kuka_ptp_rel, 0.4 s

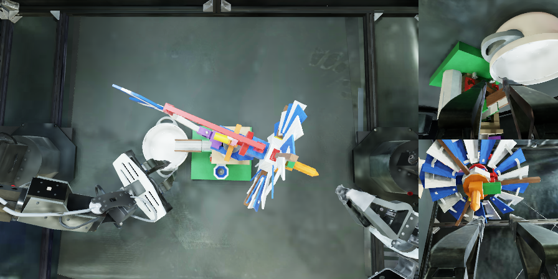R joints 65 -30 58 -89 94 29, -41 -209 296, 47 88 2, -1 -2 100, 26. L joints -17 -3 38 37 43 100, -12 100 89, 32 -39 -86, 79 61 2, 18. Camera 2 -4 694, 9 2 -100, 1 -100 -2

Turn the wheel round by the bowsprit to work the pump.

R: PTP_REL {A1 0.75, A2 -1.11, A3 1.96, A4 -0.03, A5 -0.51, A6 0.68}
R: GRIP(26.5)
L: GRIP(18.3)
